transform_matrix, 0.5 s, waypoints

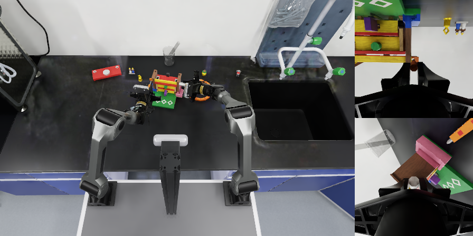R 544 -77 108, 58 67 -46, -70 13 -70, 19. L 528 115 109, 97 -18 -17, 18 98 -1, 12. Camera -199 -12 1038, 50 -2 -87, -1 -100 2
right matrix: 0.410 -0.701 0.583 0.544 -0.731 0.130 0.670 -0.077 -0.546 -0.701 -0.459 0.108; gripper: 0.019
left matrix: -0.169 0.183 0.968 0.528 0.016 0.983 -0.183 0.115 -0.986 -0.015 -0.169 0.109; gripper: 0.012

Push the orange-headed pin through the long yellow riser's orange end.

right matrix: 0.407 -0.702 0.584 0.545 -0.731 0.133 0.669 -0.077 -0.547 -0.700 -0.459 0.109; gripper: 0.000
left matrix: -0.168 0.182 0.969 0.536 0.020 0.983 -0.181 0.113 -0.986 -0.011 -0.169 0.107; gripper: 0.000
